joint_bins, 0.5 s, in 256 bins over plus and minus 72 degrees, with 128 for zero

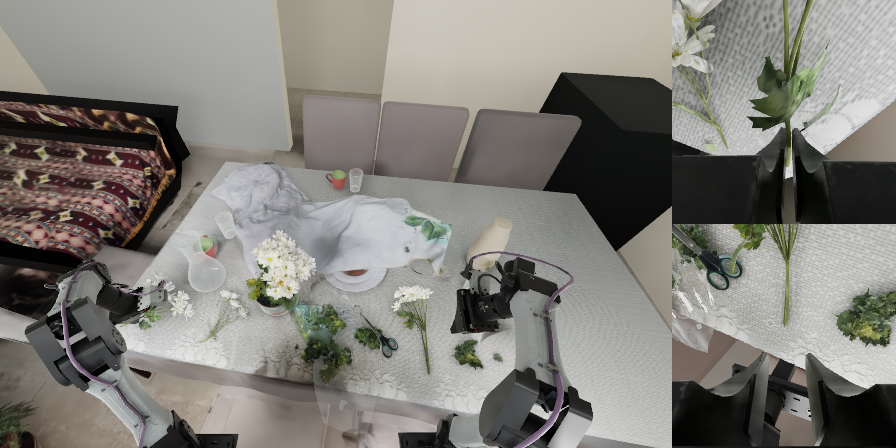R joints -27 86 76 -75 -26 -29, 244 -370 170, 28 35 -90, 10 -94 -33, 31. L joints 40 123 97 -66 13 109, 322 572 51, 13 -18 -98, -93 -36 -5, 4. Camera -55 -34 893, 68 -1 -73, -1 -100 1

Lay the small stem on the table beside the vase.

128 128 128 128 128 128 90 128 129 126 131 129 128 0
